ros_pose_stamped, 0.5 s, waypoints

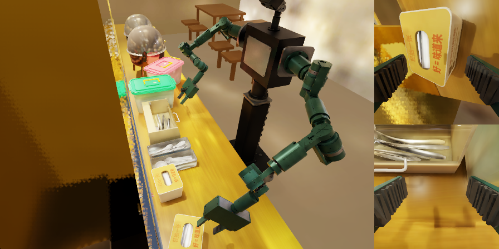R 438 -257 142, 61 -2 -79, -1 -100 1, 71. L 604 705 157, 52 -16 -84, -75 38 -54, 72. Camera 802 1058 1012, -23 -74 -63, -95 30 0
right_pose: {position: {x: 0.4382, y: -0.2573, z: 0.1419}, orientation: {x: 0.946, y: -0.005, z: 0.325, w: 0.008}}
right_gripper: {position: 0.0713}
left_pose: {position: {x: 0.6041, y: 0.7052, z: 0.1566}, orientation: {x: -0.512, y: 0.811, z: -0.215, w: 0.184}}
left_gripper: {position: 0.0720}

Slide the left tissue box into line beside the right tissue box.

right_pose: {position: {x: 0.4387, y: -0.2567, z: 0.1417}, orientation: {x: 0.947, y: -0.005, z: 0.322, w: 0.008}}
right_gripper: {position: 0.0719}
left_pose: {position: {x: 0.6234, y: 0.7014, z: 0.1171}, orientation: {x: -0.512, y: 0.811, z: -0.215, w: 0.184}}
left_gripper: {position: 0.0800}
